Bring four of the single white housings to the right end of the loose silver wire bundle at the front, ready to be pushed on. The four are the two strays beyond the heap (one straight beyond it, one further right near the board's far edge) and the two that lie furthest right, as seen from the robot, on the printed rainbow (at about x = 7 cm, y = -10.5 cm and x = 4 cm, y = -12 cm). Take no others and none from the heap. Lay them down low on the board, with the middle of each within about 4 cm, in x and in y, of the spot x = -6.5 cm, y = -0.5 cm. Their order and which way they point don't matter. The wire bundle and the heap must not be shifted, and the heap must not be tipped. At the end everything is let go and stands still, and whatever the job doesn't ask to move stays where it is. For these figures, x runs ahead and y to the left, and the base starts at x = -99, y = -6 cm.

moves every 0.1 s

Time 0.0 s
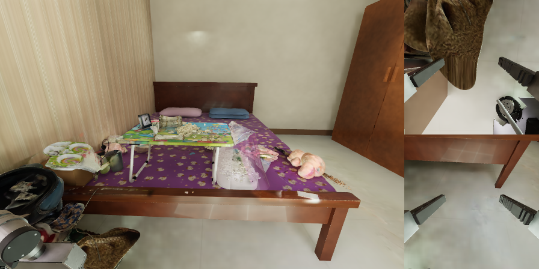C519 R600643322499559581600499502092e616625196 L404645342501595532600499499092e395630283 E500519

B503498495
R500497501 B506496489
R500497501 B509494483
R501498502 B511493482
R501498502 B512493480
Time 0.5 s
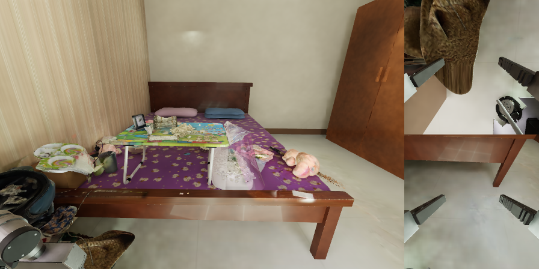C519 R601643321499559580600499502092e616626196 L405645343501595532600499499092e395630284 E500519

R500497501 B512492480
R500498501 B511492480
B511492480
B511493480
B511493480
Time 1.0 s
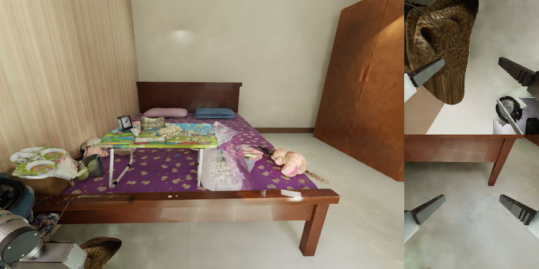C519 R597641319500559581600499501092e612624194 L401644342502595532600499498092e391629283 E500519

B512493480
B512492480
B512492480
B511492480
B511493479
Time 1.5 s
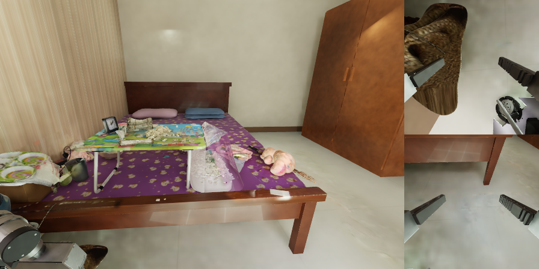C519 R599642320499559581600499502092e615624194 L403644340501595532600499499092e394629281 E500519

B511493479
B511493480
B512493480
B512493480
B512493480
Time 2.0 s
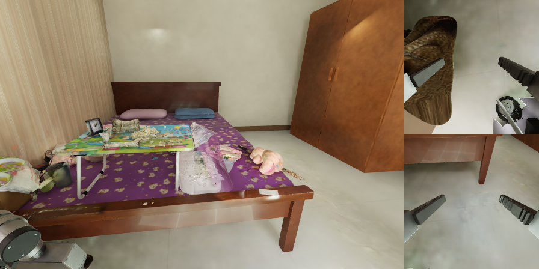C519 R599642320499559581600499502092e614625194 L403645341501595532600499498092e393630282 E500519

B511492480
B511492480
B511492480
B511493480
B511493479
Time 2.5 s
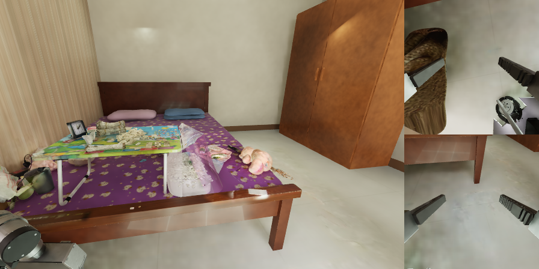C518 R599641320500559581600499501092e614624194 L403643342502595532600499498092e393628283 E500519

B511493480
B512493480
B512493480
B509495485
B505496491
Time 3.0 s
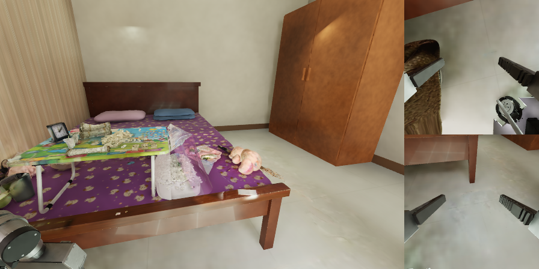C519 R595647320499559581600499502092e611630195 L400650341501595532600499499092e390634282 E500519

hold
hold
hold
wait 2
R500495500 L500494500
R500489500 L500488500
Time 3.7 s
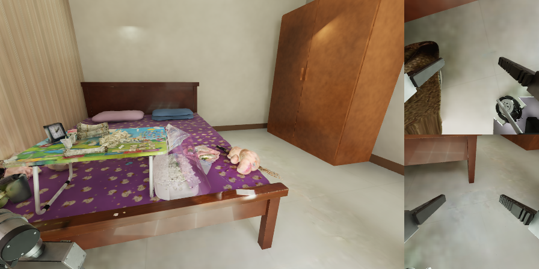C519 R595646320499559581600499502092e611630195 L399649341501595531600499499092e390634283 E500519

R500486500 L500486501
R500486500 L500486500
R500487501 L500486500
R500487501 L500486501
R500490500 L500490501
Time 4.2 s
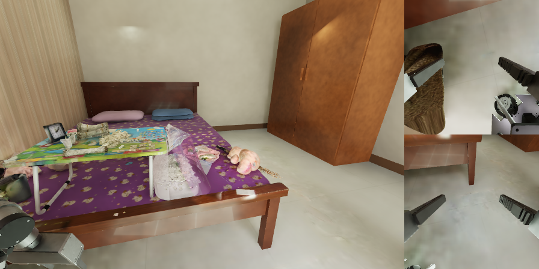C519 R595639320499559581600499502092e613634204 L399641341501595532600499499092e391630290 E500519

R501490500 L501490500
R500488500 L501488500
R500486501 L500486501e495489512
R500486501 L500485500e492487507
R501486501 L499485500
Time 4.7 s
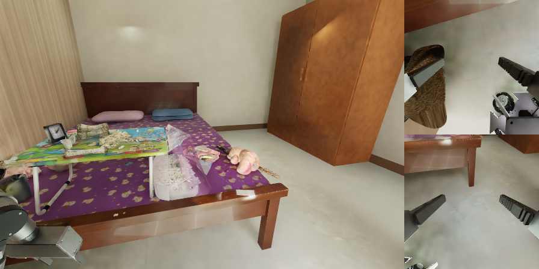C519 R595634321499559581600499502092e615637211 L399636341502595532600499499092e391626294 E500519

R500485500 L500484500
R500490500 L500489500
R500490500 L499490500500501500492
R500488500 L498488500499501500492
R500486500e495487499 L497485500499501500500e488482501
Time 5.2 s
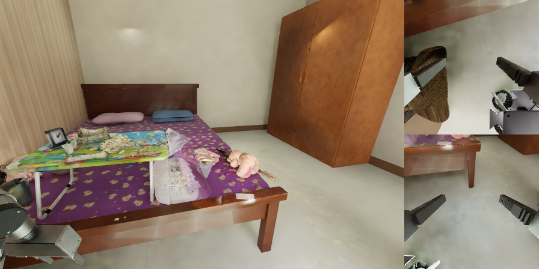C519 R598628320499559581600499502092e618632211 L402630341502595531600499498086e393620294 E500519

R500486500e495487499 L497484500499502500500e485481500
R500485500 L497485500
R500485500 L497485501499502501500
R500489500 L498488500
R500490500 L497488500499502500485
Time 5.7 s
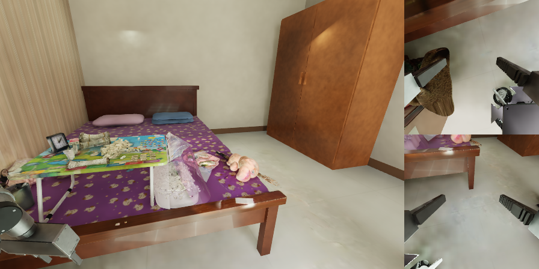C519 R600626322498559581600499503092e620629214 L403627341502596529600499495082e391616295 E500519

R500488500 L496487500499503500485e484483499
R500486500 L495486500499503501492e481480499
R500486500 L494486500498503501500
R500486500 L495485500498503501500
R500486500 L495485500499503501500
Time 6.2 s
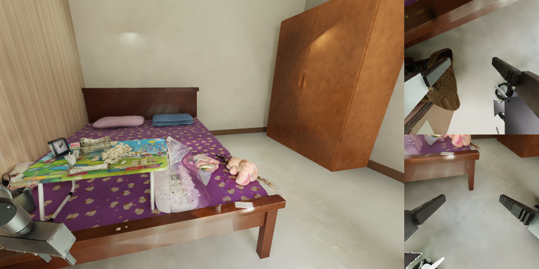C518 R599625324499559581600499502092e617629215 L399626345502596526599501489071e383613299 E500519

R500488500 L495488500499503500500e483482498
R500488500 L495488500498503500485e480480498
R500487500 L494486500498503501485
R500486500 L495485500499503501492
R500486500 L495485500499503501500
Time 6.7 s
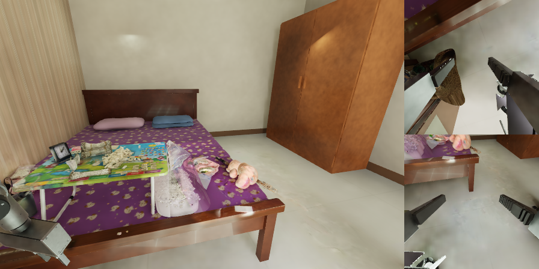C519 R598631322499559581600499502092e617635213 L395632341503597524599501484057e376616295 E500519

R500486500 L495485500498503501500e481477498
R500486500 L495485500498503500500e478475497
R500489500 L494488500499503500500
R501489500 L495488500499503501485
R500487500 L495487500498503501485
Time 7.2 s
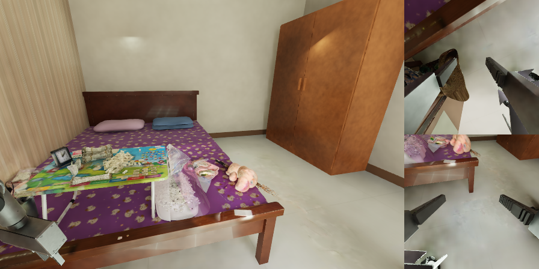C519 R597633318499559581600499502092e616637209 L392634338503598521597502478047e369615291 E500519

R500486500 L495485500498503501492e485476498
R500486500 L495485500498503500500e482475497
R500486500 L494485500498503500500
R500486500 L495485500499503501500
R500488500 L496487500499502501500
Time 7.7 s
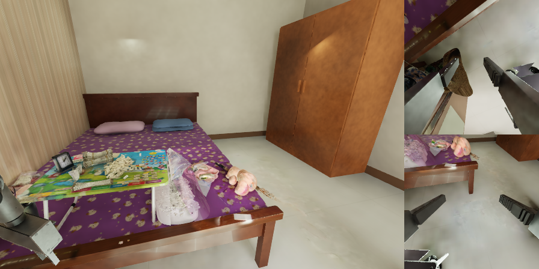C519 R598629322499559581600499502092e617633213 L391629342503598518596502473042e365606295 E500519

R500488500 L496487500499502500485e489479498
R500487500 L495486500498503500485e486477497
R500486500 L494486500498504501492
R500486500 L495486500499503501500
R500486500 L495485500499503501500
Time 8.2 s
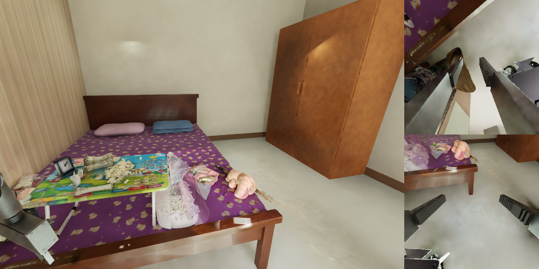C519 R601629322499559581600499502092e619633213 L390629342503599515594502467028e363604294 E500519

R500486500 L495485500498503501500
R500488500 L496487500498503500500
R500488500 L495487500499503500492e492481498
R500487500 L495487500499503501492e491479498
R500486500 L495486500498503501500
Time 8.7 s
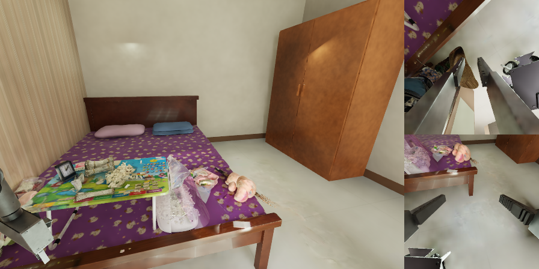C519 R599628321499559581600499502092e617632213 L386627342503599512592502462021e358600293 E500519

R500486500 L495485500498503501500
R500486500 L495485500498503500500
R500486500 L495485500498503500500
R500488500 L495487500
R500488500 L495488500499502501500
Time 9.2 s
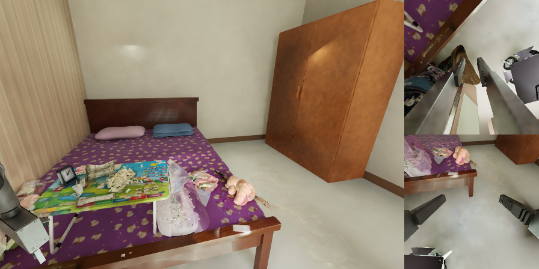C518 R599628321499559581600499502092e618631213 L384627342502600508590502457021e357597293 E500519

R500487500 L495487500499503501500
R500486500 L495485500498504501500
R500486500 L495485500498504500500
R500486500 L495485500499503500500
R500487500 L495485500498503501500
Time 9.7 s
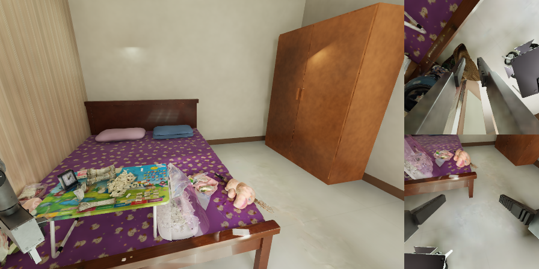C519 R600630320499559581600499502092e619634211 L382629340502600505587501451021e357597292 E500519

R500489500 L496487500
R500488500 L496488500499502500500
R500487500 L495487500499503500500
R500486500 L495485500498503501500
R500486500 L495485500498503501500
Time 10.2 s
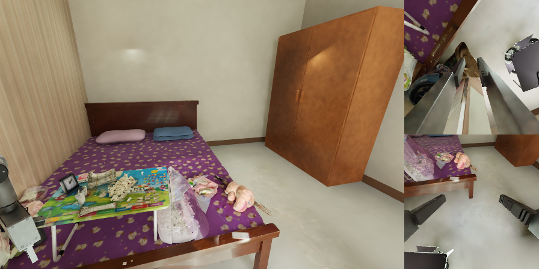C519 R599630321499559581600499502092e617634212 L379628342501600503585501447021e354595294 E500519

R500486500 L495485501499503501500
R500486500 L495486500498503501500
R500488500 L496488500498503500500
R500493500e495494499 L498493500
R500498500e495499499 L499497500
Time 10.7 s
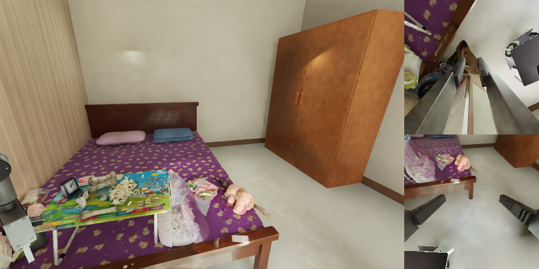C519 R596630317500559581600499501092e612635208 L374629341500600500581500442021e350594294 E501520

hold
hold
hold
E760625
E760625
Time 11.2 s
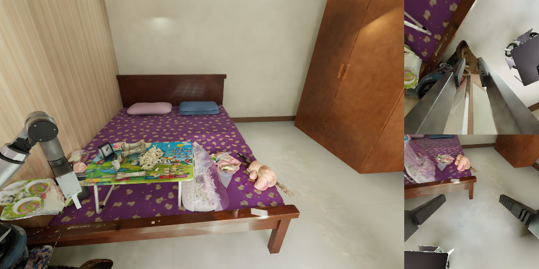C527 R610622302511559580599499487092e611626192 L394620356500600500573500431021e364586312 E513529

E718583
E647524
E575502
E520500
hold
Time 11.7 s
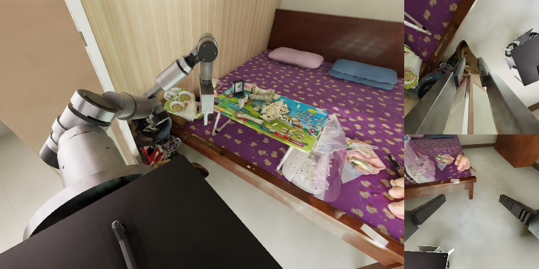C544 R625625213563559550563499422092e550630132 L505624401500600500506500400021e454589390 E552544

hold
B505502494
B510505489
B514507486
B517508483
B517508482
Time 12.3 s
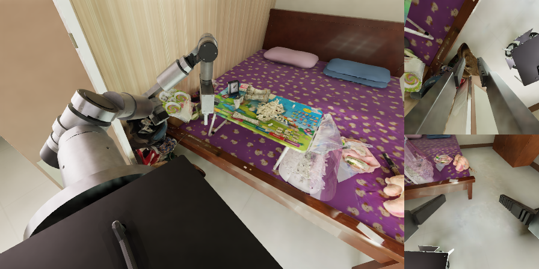C544 R625626206564559550562499422092e549630126 L507624395500600500505500400021e456590385 E552544

B517508481
B516508481
B516508481
B516508481
B516509481
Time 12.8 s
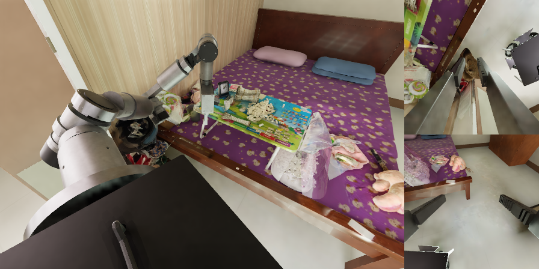C543 R624622210563559550563499422092e549627129 L504621398500600500505500400021e453586387 E552544

B516509481
B517509481
B517508481
B517508481
B516508481
